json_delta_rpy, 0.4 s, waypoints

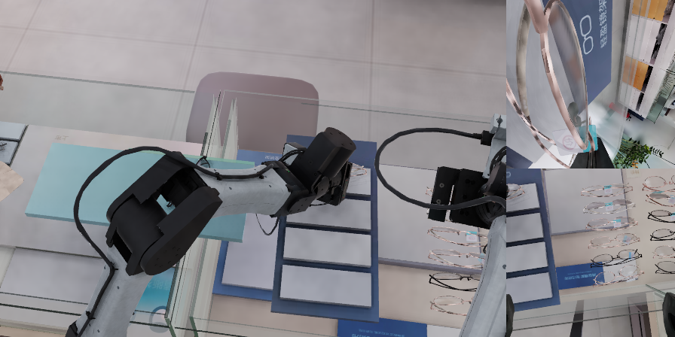R 270 -279 308, 47 -2 -88, -3 -100 1, 98. L 454 -105 71, 71 -35 -61, 65 0 76, 3. Camera -155 -65 976, 52 12 -84, 22 -98 0

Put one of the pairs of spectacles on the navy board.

{"right": {"position": {"x": 0.0, "y": 0.0, "z": 0.1}}, "left": {"position": {"x": -3.1, "y": 2.0, "z": -15.9}, "rotation": {"roll": -0.2, "pitch": 0.0, "yaw": -0.3}, "grip": 0.00}}
